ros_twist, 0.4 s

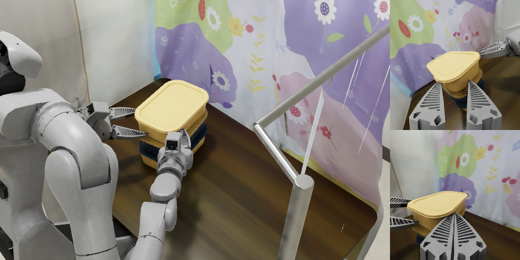R 460 9 190, 77 60 -22, 62 -78 1, 0. L 401 144 179, 88 -28 -39, -42 -84 -33, 77. Camera -289 -806 1255, 51 51 -69, 71 -70 0

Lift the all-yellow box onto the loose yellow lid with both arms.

right_twist: {linear: {x: -0.001, y: -0.001, z: -0.019}, angular: {x: -0.01, y: 0.01, z: 0.00}}
right_gripper: {position: 0.000}
left_twist: {linear: {x: -0.002, y: -0.001, z: -0.020}, angular: {x: 0.01, y: 0.00, z: 0.01}}
left_gripper: {position: 0.075}
